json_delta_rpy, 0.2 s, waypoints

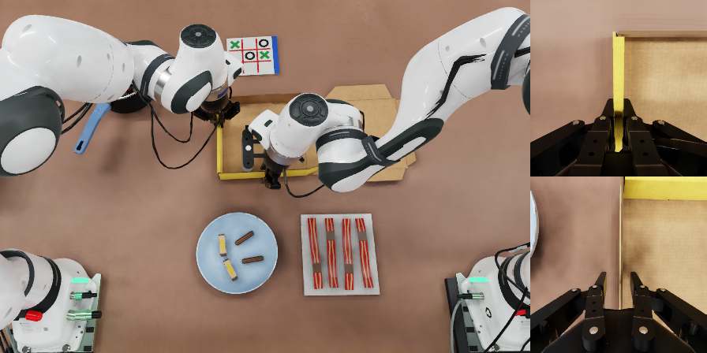R 288 27 31, 2 24 -97, 100 5 4, 34. L 441 155 32, -1 0 -100, 5 -100 0, 10. Camera -108 16 1032, 36 1 -93, 0 -100 -1

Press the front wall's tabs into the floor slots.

{"right": {"position": {"x": 0.0, "y": 0.0, "z": 20.0}, "rotation": {"roll": 0.2, "pitch": -0.3, "yaw": 0.2}}, "left": {"position": {"x": 2.0, "y": -2.0, "z": -4.0}, "rotation": {"roll": -0.1, "pitch": -0.2, "yaw": 0.0}, "grip": 0.38}}
